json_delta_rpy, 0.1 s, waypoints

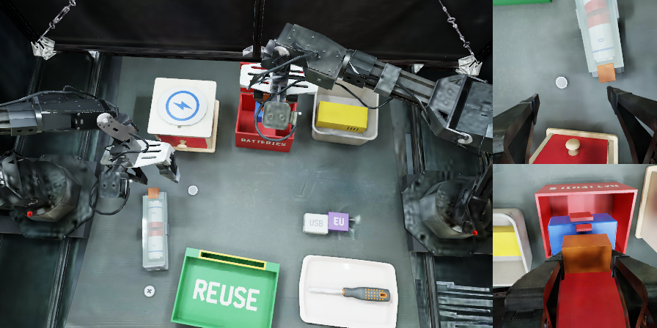R 202 -40 181, 1 2 -100, 7 100 2, 43. L 29 200 117, -31 -30 -90, 3 95 -33, 71. Camera -182 12 923, 30 0 -95, 4 -100 1

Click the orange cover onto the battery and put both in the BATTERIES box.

{"right": {"position": {"x": 0.2, "y": -5.0, "z": -45.0}, "rotation": {"roll": -0.3, "pitch": -0.4, "yaw": -0.4}, "grip": 0.43}, "left": {"position": {"x": 5.3, "y": 18.2, "z": -18.0}, "rotation": {"roll": 9.5, "pitch": 7.9, "yaw": 2.8}, "grip": 0.99}}
